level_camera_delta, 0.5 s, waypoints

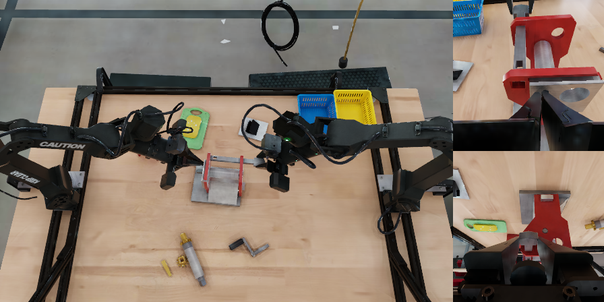R 82 896 370, -64 76 7, -10 0 -99, 24. L -79 900 369, 84 53 -10, -12 1 -99, 0. Camera 1028, -1 91 41, 100 1 0

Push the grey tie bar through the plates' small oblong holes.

R504501499500501501476
